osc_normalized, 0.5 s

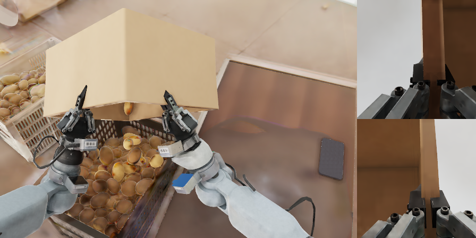R 610 -18 415, 41 42 81, -48 -66 58, 6. L 650 153 389, 48 -35 80, 38 -74 -55, 5. Camera 68 -26 926, 66 -4 -75, -6 -100 0

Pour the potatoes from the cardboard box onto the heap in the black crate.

[-0.076, 0.012, -0.054, -0.009, -0.057, -0.020, 1.00, -0.057, 0.009, -0.044, -0.009, -0.061, -0.021, 1.00]
